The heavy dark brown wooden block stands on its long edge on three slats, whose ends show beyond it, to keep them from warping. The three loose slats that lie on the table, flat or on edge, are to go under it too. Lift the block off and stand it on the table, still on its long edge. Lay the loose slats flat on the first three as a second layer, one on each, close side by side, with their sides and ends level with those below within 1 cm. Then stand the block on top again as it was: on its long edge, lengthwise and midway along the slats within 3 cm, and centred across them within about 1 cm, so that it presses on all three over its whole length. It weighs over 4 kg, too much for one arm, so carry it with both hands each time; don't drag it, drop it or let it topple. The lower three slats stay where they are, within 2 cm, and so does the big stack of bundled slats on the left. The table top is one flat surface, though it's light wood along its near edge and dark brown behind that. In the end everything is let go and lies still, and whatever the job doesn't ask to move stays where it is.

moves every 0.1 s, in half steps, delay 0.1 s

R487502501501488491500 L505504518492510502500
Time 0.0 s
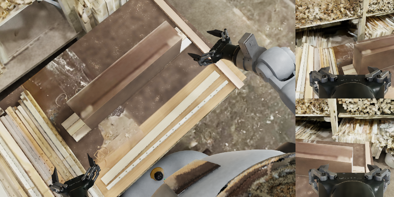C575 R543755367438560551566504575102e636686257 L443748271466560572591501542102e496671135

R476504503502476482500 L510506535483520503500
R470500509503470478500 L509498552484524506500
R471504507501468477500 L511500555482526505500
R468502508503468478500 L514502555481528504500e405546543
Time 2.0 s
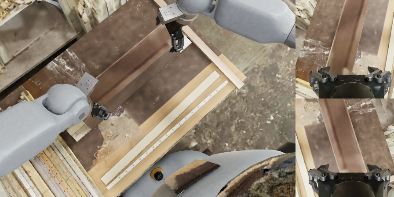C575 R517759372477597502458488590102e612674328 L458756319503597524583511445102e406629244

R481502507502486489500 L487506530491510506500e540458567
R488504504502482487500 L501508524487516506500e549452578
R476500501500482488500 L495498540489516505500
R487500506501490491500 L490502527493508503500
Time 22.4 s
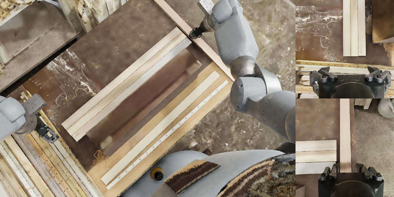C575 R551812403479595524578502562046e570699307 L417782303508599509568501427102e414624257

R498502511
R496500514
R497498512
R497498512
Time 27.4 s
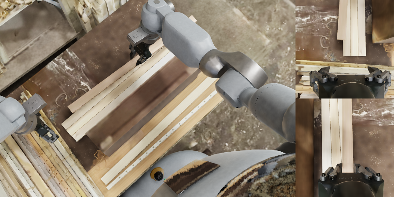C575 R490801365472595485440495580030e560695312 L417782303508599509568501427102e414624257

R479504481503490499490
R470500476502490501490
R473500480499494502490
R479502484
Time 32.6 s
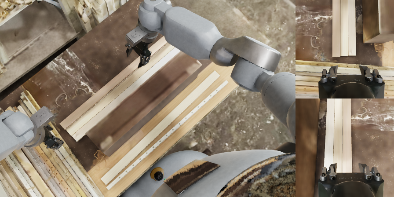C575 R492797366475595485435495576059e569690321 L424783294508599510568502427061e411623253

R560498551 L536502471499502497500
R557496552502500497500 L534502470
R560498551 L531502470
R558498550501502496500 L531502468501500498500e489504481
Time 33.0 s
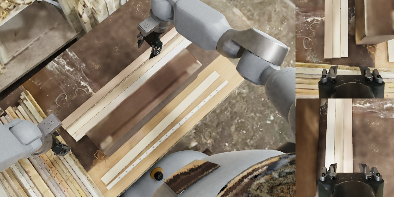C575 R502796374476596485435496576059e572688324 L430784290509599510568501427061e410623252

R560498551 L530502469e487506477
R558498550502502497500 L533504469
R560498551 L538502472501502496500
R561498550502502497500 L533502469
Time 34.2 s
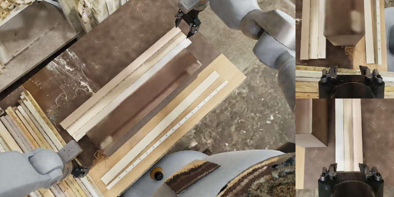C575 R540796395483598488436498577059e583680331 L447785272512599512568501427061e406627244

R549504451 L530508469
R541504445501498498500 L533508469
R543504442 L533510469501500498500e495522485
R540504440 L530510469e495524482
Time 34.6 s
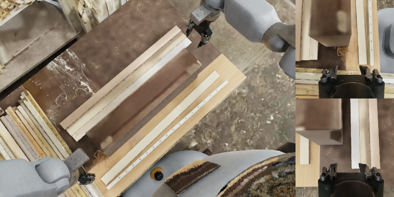C575 R551797386485598489436499577059e600683324 L452787267513598513568501426061e406630242

R541504441501500498500e576492469 L530512469
R542504444e570488470 L531512475
R543504442 L530512472
R542506439501498498500 L531514475
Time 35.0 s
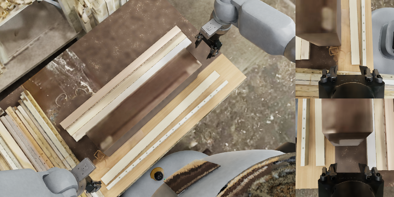C575 R558798376486598489436499577059e613683318 L456789262513598513568501427061e405634240

R541504441 L530516477
R541504441501498498500 L528516475
R542504444 L528516475
R541504441501500498500 L530518477
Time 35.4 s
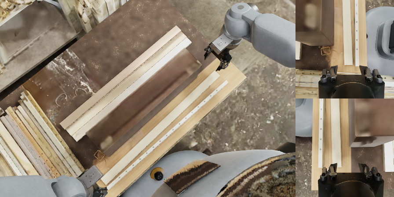C575 R567799364487599490436500577059e625680312 L461793257513598513568501427061e406639240

R540504443 L529518478e504532491
R524502463 L518512488e500520488
R521500471 L509510489
R520500473501500498500 L510510492
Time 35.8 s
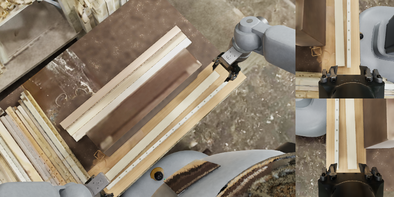C575 R575800353488599490436500577059e634676306 L467796252514598513568500427061e407644239

R526504467 L513512487
R515502477 L512508493
R514500483 L508506498
R512500486 L508504498
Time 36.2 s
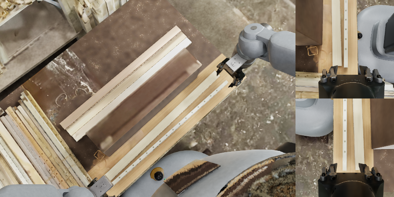C575 R579801347489599490436500577059e637673304 L468798250513598513568500427061e408647239

R512500486 L507504497
R510500488 L506504499
R509500489 L506504499
R508500491 L504504501
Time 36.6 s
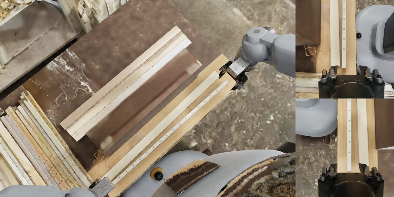C575 R581801345489599490436500577059e639672303 L469799249513598513568500427061e408648239

R508500491 L506502499
R506500494 L505502503
L505500503
L502500504
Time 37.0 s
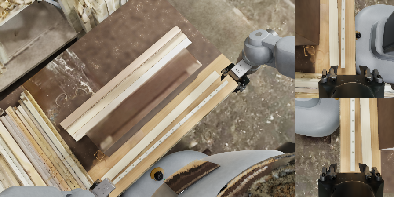C575 R582801343489599490436501576059e640671302 L470799248513598513568500427061e408649239

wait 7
R498520499 L505520503
R499540497 L511538505
R502542489499500497500 L512540500
R507534490 L508532498
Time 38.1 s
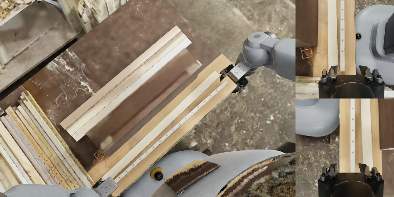C575 R582805343489599491436500577059e639673302 L472804249514598513568501426061e410653240

R508518488 L508516491
R514508486 L512506486
R515500484 L514500483
R514498486 L517496482
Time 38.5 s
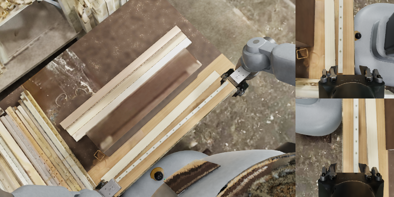C575 R584808341490599491436501577059e638674301 L473807248513598514568501426061e412657240

R496490502 L500486500
R483482518 L484480513
R482484520 L481486514e488482490
R489494509 L493496500e493496488
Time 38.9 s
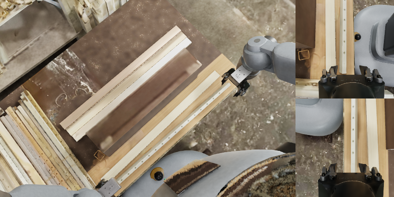C575 R584806341490599491436501577059e639673301 L473805250513598514568501426061e411655240

L503498492
L503498495
L502498497
hold
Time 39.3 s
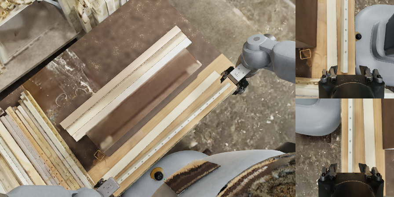C575 R583806342490599491436501577059e639673301 L473804249513598513568501427061e411654239

hold
hold
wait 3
R494484508500500500487 L494486506500500500480
R486470517500500500487 L490474512500500500480
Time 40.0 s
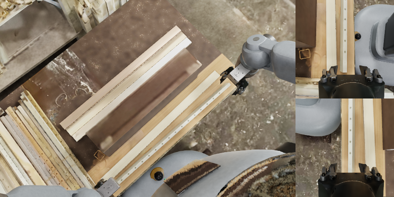C575 R583805341490599490436501577058e639674302 L473804249513598513568500427058e410654239

R474474533502498501490 L483480525500500500486
R466488540 L482492531500498500500
R464498541502496501500 L476498537501496503500
R466502537 L474500540501496503500
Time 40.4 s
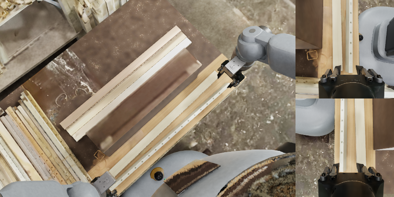C575 R579802346490599491435501576047e637674304 L470800253514598513568500427041e409650239

R470504538 L480510534e498502496
R470506535500498500500 L481518528502498501500e502510494
R482518524 L490526512
R491526513 L495528504
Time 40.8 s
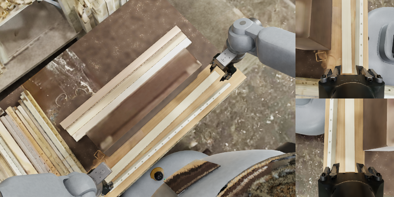C575 R571803354490599491433500574046e630679307 L466802260512598513570501428041e409650239

R501530503 L499526502
R502526501 L496522502
R502520501 L498520503
R502512501 L501512503
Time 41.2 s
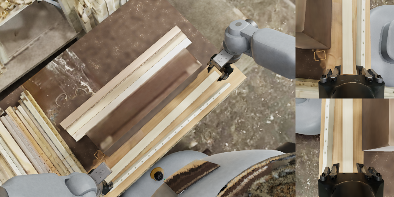C575 R571808355491599491433501574046e626682308 L466807260512598513570501428041e411653240

R502510501 L501510503
R499514502 L501512503
R502516501 L499514502
R500516500 L499514502
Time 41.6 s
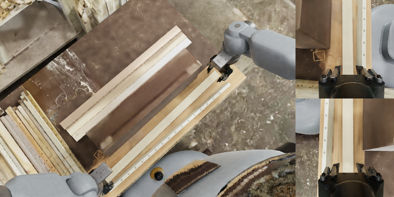C575 R571810355491599491433501574046e625683308 L466809260512598513570501428041e411655240

R502510501 L501510503
R500504500500500500460 L501506503500500500460
R501502503500500500460 L501502503500500500460
R502502501500500500465 L502502501501500498471
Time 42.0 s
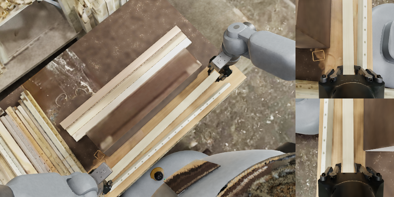C575 R571812355491599490433501574033e623684308 L466811260512598513570501428030e412656241

R502502501500500500470 L502502501501500498470
R502502501500500500470 L499502502500500500470
R502502501500500500470
hold
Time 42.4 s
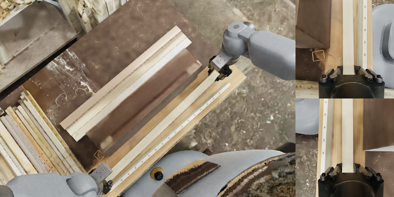C575 R571812355491599490433501574031e624683308 L466811260513598513570501429031e412655240

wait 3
R500474500 L500476500
R500450500 L502450501
R500414500 L504416501
R502394497 L506398499
R504384498503500502490 L509388497503502499490e460426452
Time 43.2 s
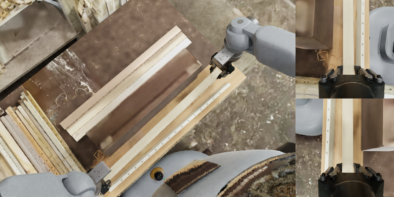C575 R571801354491599490434501575031e630678308 L465799260512598513570501428031e408647238

R506382494 L509386494e464426445
R507382493 L513384492
R507382497503498502490 L513384494503500499490
R498388506505498503490 L504392505
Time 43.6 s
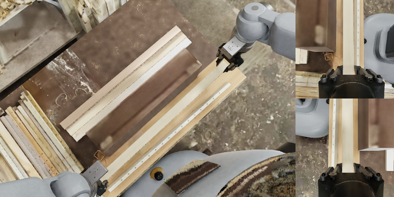C575 R572778353489599491434500575031e640666309 L466776260511598515569503428031e401631229

R491394513 L496398514502502501490
R474428533505500503490 L477432535e500428500
R464460548505500503490 L468464546505502503490e507442522
R455484554504500505490 L456488555504500505490
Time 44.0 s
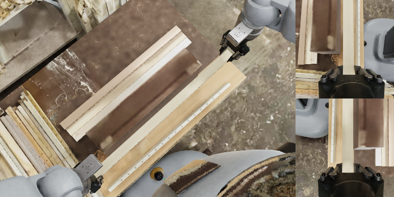C575 R570761357488599494434497575031e644658311 L463759264511598516569504427031e399617224

R454492556 L456496555502500504490
R453498557502502504490 L453500560505500503490
R451498559504502505490e459520533 L450500561505500503490e512476532
R455498557e460512536 L452500562e514474538
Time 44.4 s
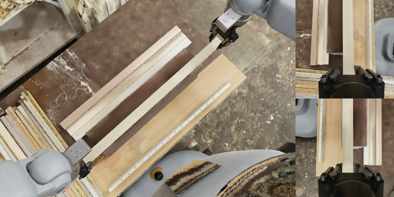C575 R561760368486599496435494575031e636665315 L455758275509598518568507427031e401612228

R455496557505500503490 L452500562505500503490
R453496557504500505490 L450502561504500505490
R454498556 L453500560504500505490
R454498558503502502490 L453498565505500503490
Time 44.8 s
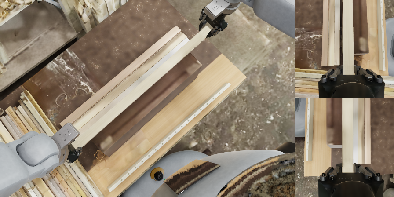C575 R552760379484599498435491575031e627668321 L446758286507598520568510427031e403609233

R455498557505502503490e455500535 L452500562505500503490
R458508553504500505490e458496535 L452508562505502503490
R459514555504500505490 L455516561505502503490
R464534543 L461536548504500505490
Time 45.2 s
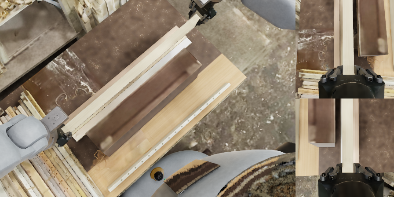C575 R544761391482598501436487575031e618670327 L437758298505597523567514427031e404609238

R471548536502500504490 L469552540504500505490
R483562518502500504490 L482564524
R492566509 L487566516505500503490
R496570502502502504490 L494570506
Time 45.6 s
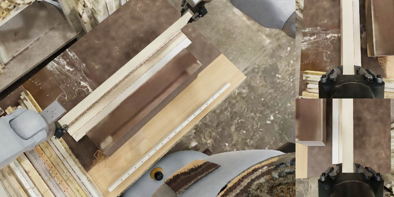C575 R539771397479598504436483575031e609674329 L432769304502597525567517428031e406617244

R501572496 L497570501503500502490
R505574496502502501490 L501570503502500504490e507566507
R501570498502500501490 L498568503502500504490e508568503
R502544497 L498542503
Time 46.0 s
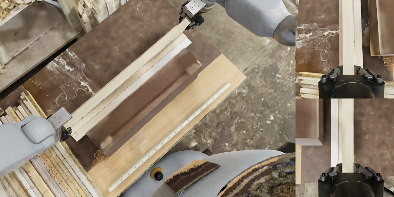C575 R538785397477597506436481575031e605678327 L432783305500596527566520428031e407629246

R499536497 L498536503
R500536500 L497538508
R501540498 L498540503502500501490
R500528500501500503490 L498528503
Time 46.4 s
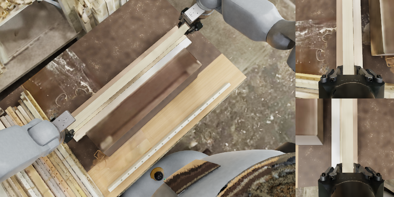C575 R539792397477597506436481575031e601681327 L432790304500596527566520428031e409636248

R500520500 L497522505
R500518500 L498520506
R499518497 L499518502
R499516497 L499516502
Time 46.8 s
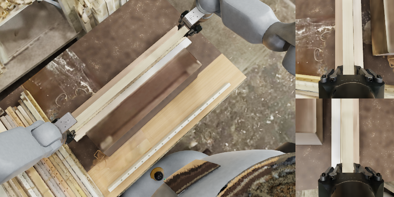C575 R539798397476597506437480575031e599682326 L432796304500596527566521428031e411640249

R500514500 L499516504
R499514502 L499516504
R499514502 L498514503e502516494
R500508500 L498508503e500512493
